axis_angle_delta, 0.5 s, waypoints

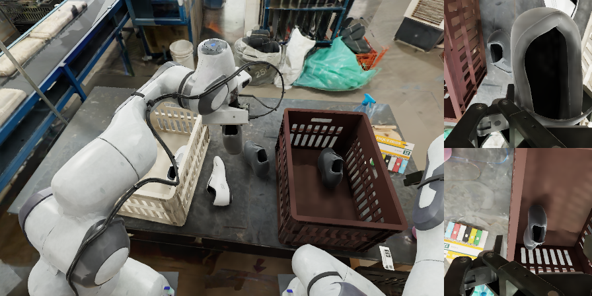R 254 -582 464, 30 0 -95, 0 100 0, 88. L 481 -11 489, 20 -14 -97, 9 99 -12, 68. Camera -113 -7 1112, 61 3 -79, 2 -100 -2

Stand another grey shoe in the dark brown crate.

right position: 0.0 0.0 0.0; rotation: 0.26 0.94 -0.21 0.1; gripper: 8.8
left position: -8.7 -18.5 0.0; rotation: 0.50 -0.40 0.77 1.0; gripper: 2.8
